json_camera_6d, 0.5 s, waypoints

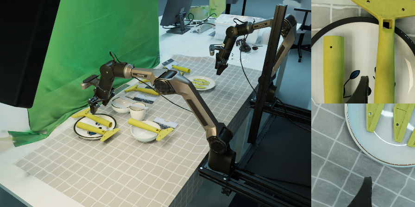R 343 -187 1543, -24 83 51, 9 -50 86, 73. L -252 15 1242, -33 69 64, 50 -45 74, 73. Camera 746, 0 -86 -52
{"right": {"position": [0.343, -0.187, 1.543], "rotation": [-0.967, -0.251, -0.050, 0.086, -0.504, 0.859], "gripper": 0.073}, "left": {"position": [-0.252, 0.015, 1.242], "rotation": [-0.800, -0.564, 0.203, 0.503, -0.448, 0.739], "gripper": 0.073}}

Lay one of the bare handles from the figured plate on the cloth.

{"right": {"position": [0.344, -0.187, 1.544], "rotation": [-0.966, -0.252, -0.049, 0.088, -0.504, 0.859], "gripper": 0.072}, "left": {"position": [-0.260, 0.014, 1.236], "rotation": [-0.797, -0.572, 0.195, 0.507, -0.458, 0.730], "gripper": 0.072}}
